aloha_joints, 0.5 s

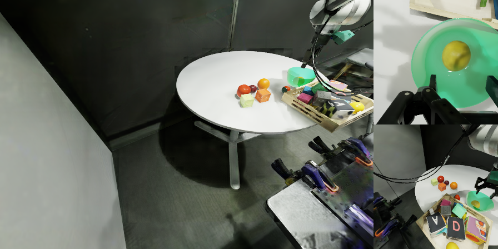R joints -28 52 -10 -73 12 125 -50, 625 -424 128, 3 2 -100, -17 99 1, 67. Camera 153 539 556, 65 -25 -72, -43 -90 -7
[-0.485, 0.904, -0.172, -1.278, 0.209, 2.177, -0.869, 0.76]

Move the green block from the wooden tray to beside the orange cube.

[-0.566, 0.597, -0.154, -1.658, 0.318, 2.150, -0.970, 0.77]
